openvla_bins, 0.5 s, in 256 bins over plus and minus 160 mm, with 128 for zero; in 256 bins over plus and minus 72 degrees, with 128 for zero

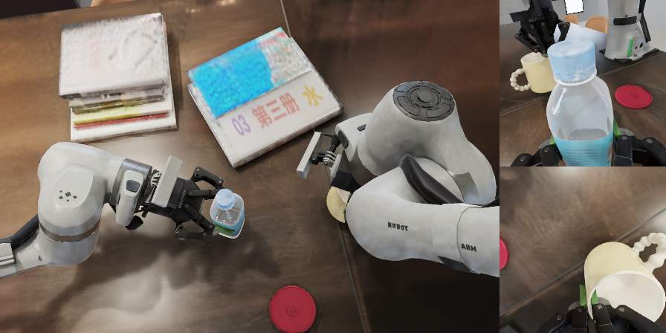R 193 81 778, -2 46 89, 35 -83 44, 6. L -32 94 774, 94 31 14, -24 89 -39, 57. Camera 848, 0 -40 -92

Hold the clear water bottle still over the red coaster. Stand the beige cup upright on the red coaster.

102 149 116 128 142 161 0 129 148 118 129 129 131 49
